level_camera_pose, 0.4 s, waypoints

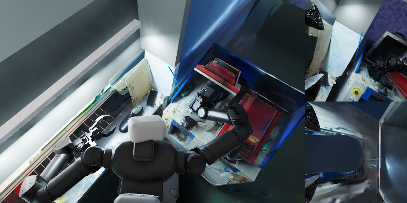R 424 1193 653, 48 67 57, 77 0 -64, 92. L -256 1066 418, 75 9 66, 27 86 -42, 92. Camera 1351, 0 89 46, 100 0 0
R606798413548567557577500436092 L436766355575509566527586458092

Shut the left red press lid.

R594765400538564567590489459092 L436766354575509566527586458092
